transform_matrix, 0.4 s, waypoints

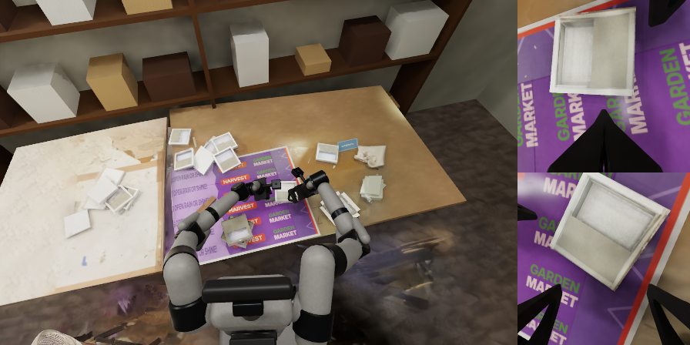R 517 -199 63, 18 36 -91, 48 -84 -24, 89. L 541 -71 50, 18 -52 -83, -98 -2 -20, 0. Camera -104 -33 1212, 55 1 -83, -2 -100 -3
right matrix: 0.857 0.484 0.179 0.517 0.399 -0.841 0.364 -0.199 0.326 -0.240 -0.914 0.063; gripper: 0.089
left matrix: -0.092 -0.979 0.184 0.541 -0.852 -0.018 -0.523 -0.071 0.515 -0.205 -0.832 0.050; gripper: 0.000

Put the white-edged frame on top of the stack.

right matrix: 0.855 0.484 0.188 0.517 0.397 -0.843 0.363 -0.195 0.334 -0.235 -0.913 0.061; gripper: 0.090
left matrix: -0.093 -0.978 0.187 0.541 -0.848 -0.020 -0.530 -0.075 0.522 -0.208 -0.827 0.051
